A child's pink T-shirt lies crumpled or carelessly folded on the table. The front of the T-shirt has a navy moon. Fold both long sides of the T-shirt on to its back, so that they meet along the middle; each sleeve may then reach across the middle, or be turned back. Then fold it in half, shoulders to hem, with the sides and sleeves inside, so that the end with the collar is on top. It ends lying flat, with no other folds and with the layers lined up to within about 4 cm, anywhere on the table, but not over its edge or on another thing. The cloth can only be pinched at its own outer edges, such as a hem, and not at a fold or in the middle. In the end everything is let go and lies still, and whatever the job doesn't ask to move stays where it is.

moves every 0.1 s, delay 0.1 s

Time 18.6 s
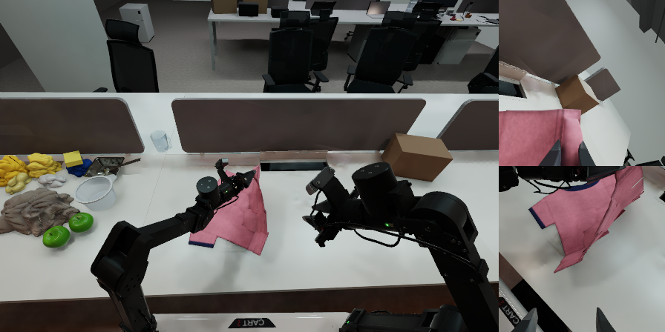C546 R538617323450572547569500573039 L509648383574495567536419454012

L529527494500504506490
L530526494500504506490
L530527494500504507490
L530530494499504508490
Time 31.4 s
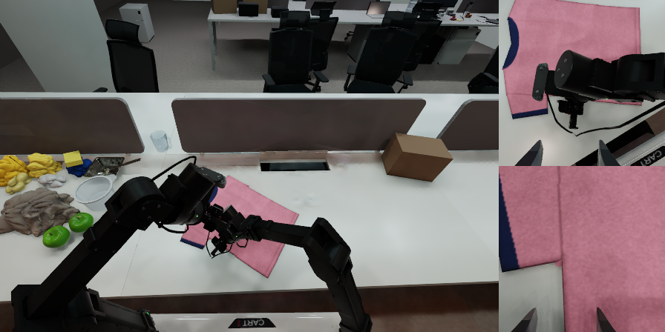C546 R474710351451584524556509583039 L478629330525583550589501454037

R502505495
R501502497
R500502499
R500504500
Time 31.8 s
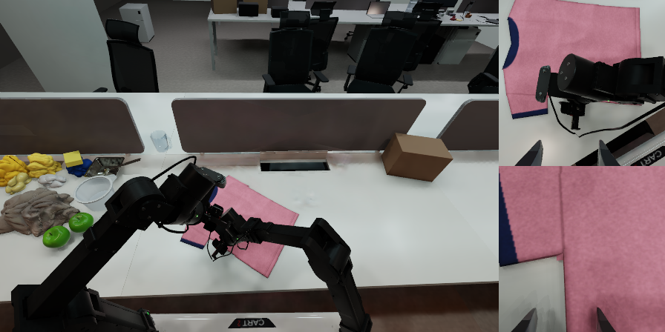C546 R474712350451584524555509583039 L478629330525583550589501454037

R501505499
R501507499
R501509499
R501510499
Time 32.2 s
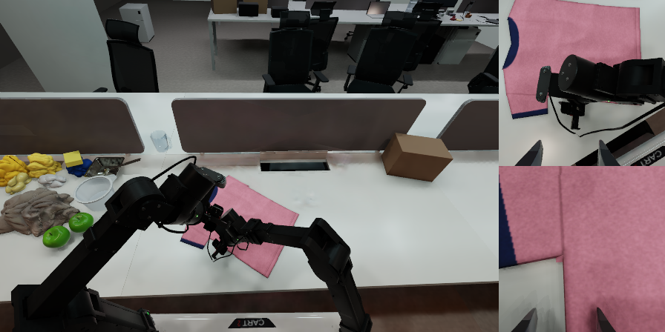C546 R474713350450583525555509583039 L478629330525583550589501454037

R502510499
R502512499
R500500500500500500500
R500500500
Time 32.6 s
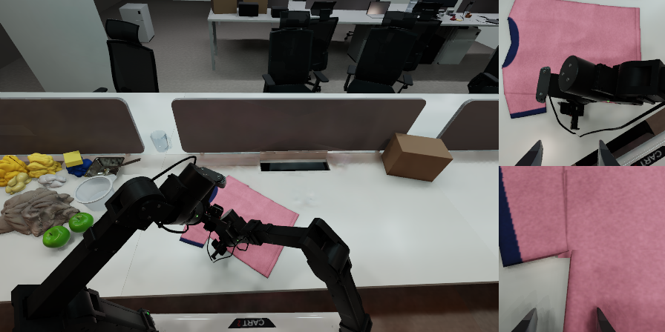C546 R473713350448582525555509583039 L478629330525583550589501454037

R501502499
R502503500
R502503499500500499462
R502503500500500499462
